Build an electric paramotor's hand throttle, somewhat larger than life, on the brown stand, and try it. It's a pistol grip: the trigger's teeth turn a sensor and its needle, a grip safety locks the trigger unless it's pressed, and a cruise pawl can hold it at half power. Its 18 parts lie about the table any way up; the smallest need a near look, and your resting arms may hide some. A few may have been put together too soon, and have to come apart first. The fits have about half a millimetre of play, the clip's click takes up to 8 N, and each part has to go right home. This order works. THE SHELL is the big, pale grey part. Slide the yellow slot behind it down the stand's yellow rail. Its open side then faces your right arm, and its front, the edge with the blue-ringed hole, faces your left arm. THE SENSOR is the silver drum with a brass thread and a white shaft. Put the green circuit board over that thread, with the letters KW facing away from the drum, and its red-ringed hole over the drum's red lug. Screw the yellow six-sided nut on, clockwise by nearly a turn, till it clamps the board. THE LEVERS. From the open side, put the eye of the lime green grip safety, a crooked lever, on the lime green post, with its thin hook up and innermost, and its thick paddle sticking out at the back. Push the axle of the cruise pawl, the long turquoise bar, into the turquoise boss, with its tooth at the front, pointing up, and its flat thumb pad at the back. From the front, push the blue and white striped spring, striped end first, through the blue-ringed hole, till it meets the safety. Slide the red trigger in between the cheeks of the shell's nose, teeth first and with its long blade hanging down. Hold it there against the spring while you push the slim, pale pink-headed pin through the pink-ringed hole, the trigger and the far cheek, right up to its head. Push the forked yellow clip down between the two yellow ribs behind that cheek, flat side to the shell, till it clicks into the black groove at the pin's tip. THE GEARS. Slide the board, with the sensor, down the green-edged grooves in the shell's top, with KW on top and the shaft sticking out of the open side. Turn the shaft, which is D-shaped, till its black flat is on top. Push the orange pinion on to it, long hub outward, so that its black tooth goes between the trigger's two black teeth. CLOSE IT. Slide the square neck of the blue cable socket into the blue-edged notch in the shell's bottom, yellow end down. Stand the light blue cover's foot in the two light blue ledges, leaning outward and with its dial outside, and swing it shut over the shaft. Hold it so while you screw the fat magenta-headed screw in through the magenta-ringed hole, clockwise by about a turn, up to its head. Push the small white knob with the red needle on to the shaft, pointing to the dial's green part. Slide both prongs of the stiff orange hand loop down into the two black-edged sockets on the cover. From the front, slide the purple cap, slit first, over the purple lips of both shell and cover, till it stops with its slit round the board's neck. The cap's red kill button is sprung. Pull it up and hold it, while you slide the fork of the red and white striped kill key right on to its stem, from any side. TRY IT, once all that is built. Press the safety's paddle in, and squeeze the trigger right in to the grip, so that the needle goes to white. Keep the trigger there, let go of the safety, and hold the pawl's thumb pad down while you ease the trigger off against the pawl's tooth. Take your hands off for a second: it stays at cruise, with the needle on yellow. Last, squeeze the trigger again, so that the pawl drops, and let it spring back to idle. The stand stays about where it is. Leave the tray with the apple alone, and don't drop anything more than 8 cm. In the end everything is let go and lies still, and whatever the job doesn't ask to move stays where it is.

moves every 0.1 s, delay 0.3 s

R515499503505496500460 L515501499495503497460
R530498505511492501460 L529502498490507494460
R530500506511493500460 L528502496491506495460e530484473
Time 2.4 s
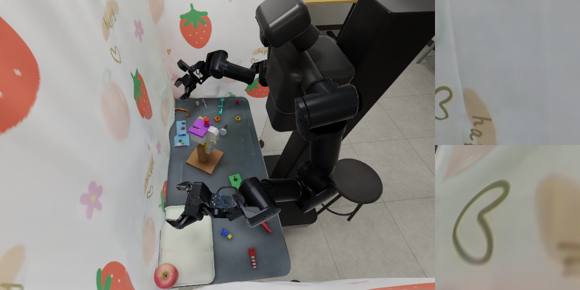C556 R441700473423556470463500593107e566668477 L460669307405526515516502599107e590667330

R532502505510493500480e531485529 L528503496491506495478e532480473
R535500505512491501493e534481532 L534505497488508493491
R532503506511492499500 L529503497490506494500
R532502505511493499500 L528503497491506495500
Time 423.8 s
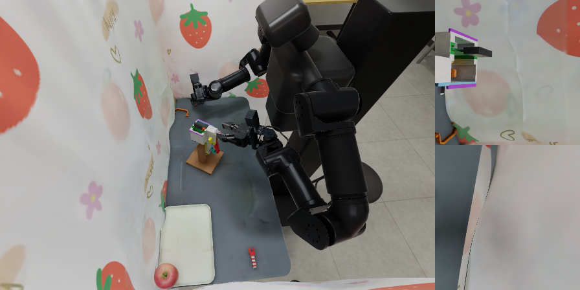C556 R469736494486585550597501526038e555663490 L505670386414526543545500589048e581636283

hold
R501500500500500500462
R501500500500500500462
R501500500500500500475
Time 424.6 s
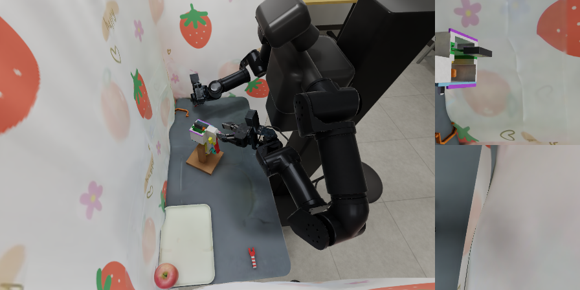C556 R469736494486585550597501526018e555663490 L505670386414526543545500589048e581636283

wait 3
R501488498499499501490 L506514500499504499500
R501476496498499502490 L512528501498508497500
R501472498498499503490 L514537498497509496500
R503477492496497506490 L514535499497509497500
R506482486494496508490 L514536498497509496500
R509486484493496508490 L514535499497509496500
R510485479491494510490 L507522498498505498500
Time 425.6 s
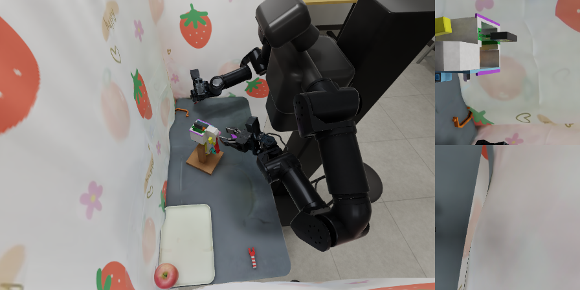C556 R469727492481586547596506528018e559662493 L510680387420529553555499584048e582635282

R512483474489493511490 L501508498
R515483472489493511490e537494501
R514484472489494512490e537494499
R515486470489494512490
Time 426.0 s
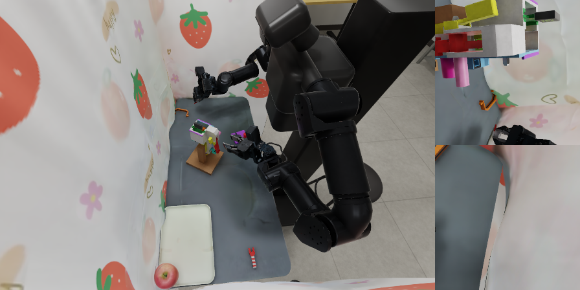C556 R471720483465587534591524533018e569660496 L514691387427534559563499578048e582634282

R516487469489493511490
R516487469489493511490
R516486470489494512490
R516486470488494511490
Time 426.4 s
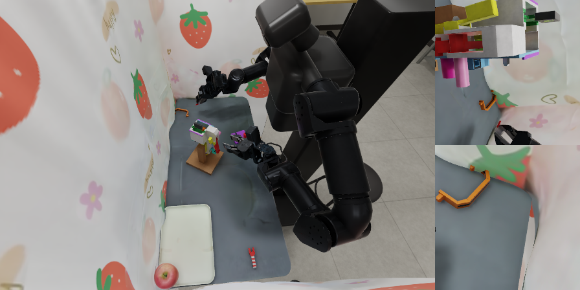C556 R474712471446583515581546537018e582657496 L514691386427534559563499578048e582634282

R516487469488493511490
R515487469489493511490
R516488469489493511490
R515487468489493511490
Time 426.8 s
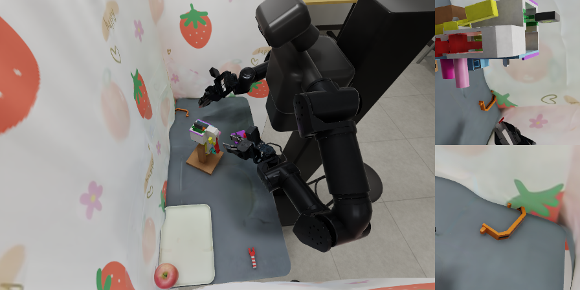C556 R479705458430572496566566535018e593653497 L514691386427534559563499578048e582634282

R516487468489493511490
R515486468488493511490
R515487469489493511490
R513487469489493511490
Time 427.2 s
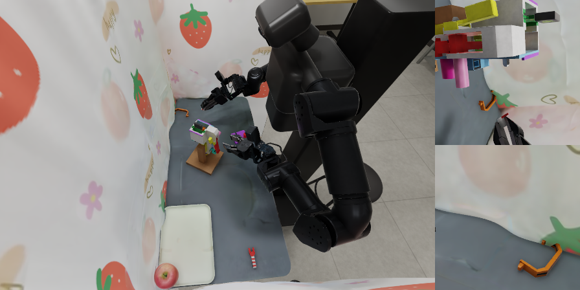C556 R483698445419555478548583529018e601648497 L514691386427534559563499578048e582634282

R513488468489493511490
R512487468489493511490
R511487468489493511490
R508488469490494511490
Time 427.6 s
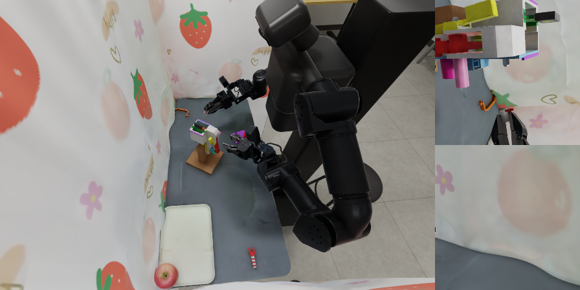C556 R488691432414534461529594518018e604646497 L514691386427534559563499578048e582634282

R505490472491495510490
R503492478493495508490
R498496483496497504490
R495498485498499502490
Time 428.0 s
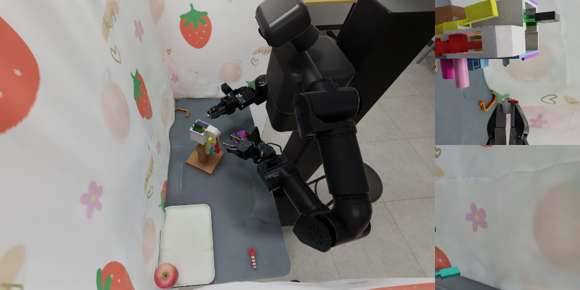C556 R492685420414512450512599505018e604647494 L514691386427534559563499578048e582634282

R495498487
R496498489499499501490
R497498491499499502490
R497499492
